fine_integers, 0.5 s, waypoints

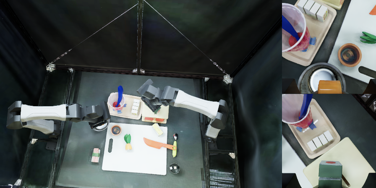R 132 -108 172, 27 32 -91, 76 -66 0, 34. L 52 194 104, 16 -47 -87, -95 -31 -1, 37. Camera -266 -26 1324, 38 -1 -93, 3 -100 2
13242,-10837,17239,-26405,-12046,-5810,3376,5214,19448,10360,22511,-16349,6002,3723

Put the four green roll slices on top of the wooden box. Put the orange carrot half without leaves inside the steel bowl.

13310,-10803,17211,-26435,-11774,-5903,1785,6658,20191,9275,23657,-14773,6573,2146
